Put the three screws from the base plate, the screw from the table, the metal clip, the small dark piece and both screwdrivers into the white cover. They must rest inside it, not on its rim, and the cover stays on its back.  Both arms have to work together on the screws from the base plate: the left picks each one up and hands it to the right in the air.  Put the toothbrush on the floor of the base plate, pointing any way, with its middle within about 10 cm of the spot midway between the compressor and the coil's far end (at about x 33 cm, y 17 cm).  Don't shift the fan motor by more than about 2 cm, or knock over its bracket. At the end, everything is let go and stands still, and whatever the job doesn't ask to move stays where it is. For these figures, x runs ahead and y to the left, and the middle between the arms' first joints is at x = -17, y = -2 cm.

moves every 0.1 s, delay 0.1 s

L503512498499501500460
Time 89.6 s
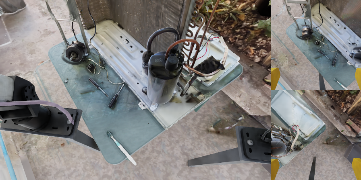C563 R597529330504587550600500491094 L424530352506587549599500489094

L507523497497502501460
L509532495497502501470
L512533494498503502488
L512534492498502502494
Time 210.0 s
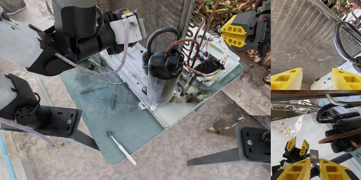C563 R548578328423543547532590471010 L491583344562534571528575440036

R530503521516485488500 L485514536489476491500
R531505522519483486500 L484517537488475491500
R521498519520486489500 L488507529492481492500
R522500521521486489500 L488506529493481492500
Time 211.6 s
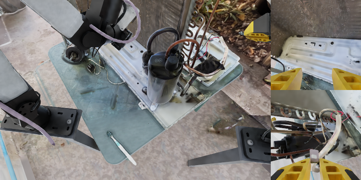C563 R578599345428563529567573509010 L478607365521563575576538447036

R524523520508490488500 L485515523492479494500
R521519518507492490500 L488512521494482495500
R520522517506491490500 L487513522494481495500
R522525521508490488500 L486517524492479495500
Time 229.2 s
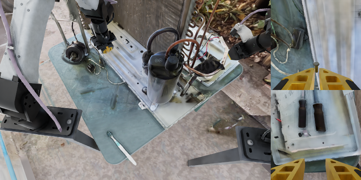C563 R595648365472589535587507549025 L453656383494600505588503547004

R506455493504516512500 L523443508522524506500
R503457492503515514500 L523443508522524507500
R499458490502514516500 L522443507522524507500
R496459488501513517500 L522444506522524507500
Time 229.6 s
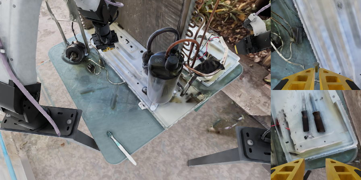C563 R596636363469585542592515537025 L457647378491597522596503526004

R492458487501513517500 L523444505523524507500
R490457487501513517500 L523444505523524507500
R486456485501513517500 L523445503522524507500
R484455485501513517500 L524445502522524507500
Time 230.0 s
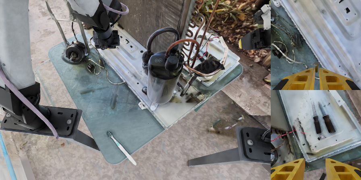C563 R592625359461580546592529527025 L461637373492591541600507504004

R482455483500513517500 L524446501522523507500
R480455483499513518500 L525447500522523506500
R477457482499512517500 L525447499522523506500
R475458482499512517500 L525448497521523507500
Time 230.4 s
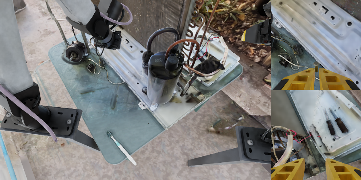C563 R586610353455573551588544516025 L465626368499581558597515481004

R471460481499511517500 L526448496521523507500
R468461481498511518500 L526448496522523506500
R468463481498511518500 L526449494522523506500
R468464482498512518500 L526450493521523507500
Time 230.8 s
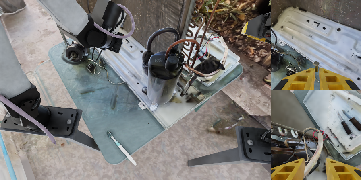C563 R578600349450567555583555509025 L470618364508572569590524465004

R468466482498512518500 L527451492521523507500
R467467482497512518500 L527451492522523506500
R467470481497512518500 L528451489522523506500
R467472481496513518500 L527452488521523506500
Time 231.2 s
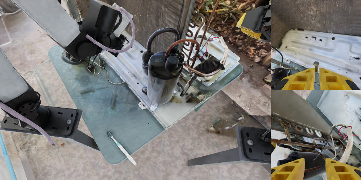C563 R567588344445558560574567503025 L475609360520561577578537450004

R469475482495514518500 L528452487521523506500
R470477483495515518500 L529451486521523505500
R473481485493514517500 L531452484521524505500
R476485486491513518500 L532452483521524504500
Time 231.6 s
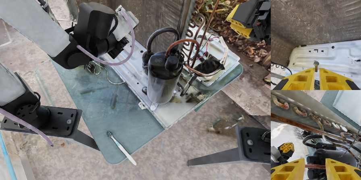C563 R554578338440548564563578499025 L479600354532550580563552442004

R478487489490512518500 L532453481521525504500
R478489489490510518500 L532454479520525504500
R478489490490509518500 L533454478520526504500
R478490490491509517500 L533453478521526503500
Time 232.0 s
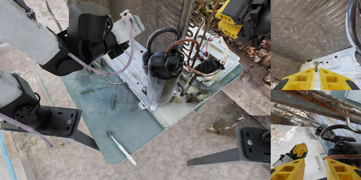C563 R543572333435542564548587491025 L485592349546541579545566440004

R477490490491509517500 L533453477521526502500
R477491490491509517500 L533454475521526503500
R477493491490509518500 L533454473521527503500
R478494492490509518500 L532455472521527503500
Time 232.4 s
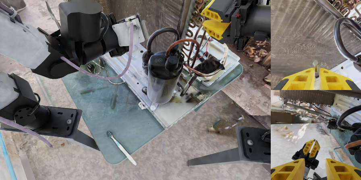C563 R532567329429535561533593485025 L492583343561532572527577443004

R478495493490510517500 L532457471520527503500
R480498494489510516500 L531458471519526502500
R489503498490509511500 L527461477516521500500
R494505501491509510500 L526459481515518498500
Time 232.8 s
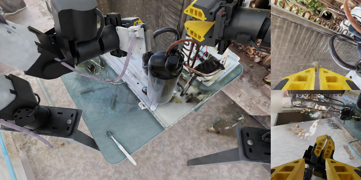C563 R521563325425527560517596478025 L498578336574529561508586450004

R494503501494509509500 L525458483514517497500
R493503499494507508500 L525455484514516495500
R495505499494507506500 L524454486513514494500
R498505501496507505500 L522457487512513494500
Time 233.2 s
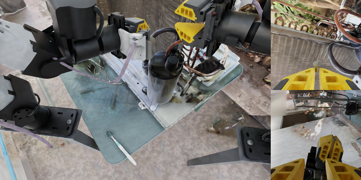C563 R516562324424523561508596473025 L501576333579529554497590456004

R499503501497506505500 L521458488511512494500
R500504501497506505500 L520458489510511493500
R500504500497506504500 L520458489510511493500
R499505500496505504500 L519458489510510493500
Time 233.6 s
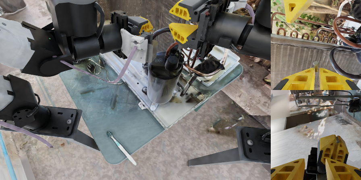C563 R513561323424521561502596471025 L503574331582528549492592461004

R501504501497505503500 L518459490509509492500
R504504502498505502500 L516460492508508492500
R506503503499505502500 L514462493507507492500
R506502503500504501500 L514462494506506491500
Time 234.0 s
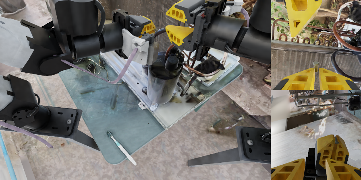C563 R512562323424520562500595469025 L504573329584528547489593464004

R506504502499504501500 L513462495506505491500
R506504502499504500500 L513463495506505491500
R505503502499503500500 L510470496504504493500
R503501501 L506484497502503496500
